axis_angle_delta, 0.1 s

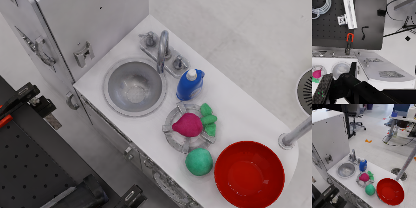R 297 181 700, -19 17 -97, -14 97 20, 88. Camera 322 -206 1036, 23 24 -94, 72 -69 0

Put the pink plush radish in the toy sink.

position: 1.1 -0.2 -0.4; rotation: -0.49 -0.25 -0.84 0.7
